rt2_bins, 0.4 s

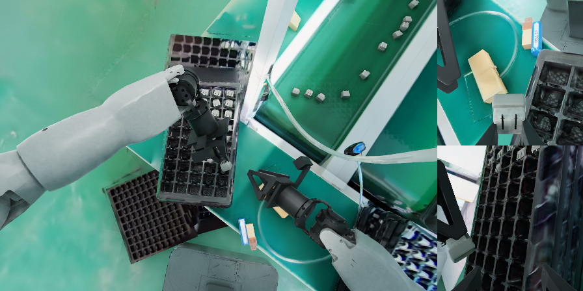R 499 -8 199, 48 75 -45, 20 -59 -78, 43. L 520 83 213, -55 -53 -65, -39 85 -36, 17. Camera 404 68 918, 20 5 -98, 19 -98 -1

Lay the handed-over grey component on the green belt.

0 92 119 149 169 111 151 129 104 102 131 84 173 125 226
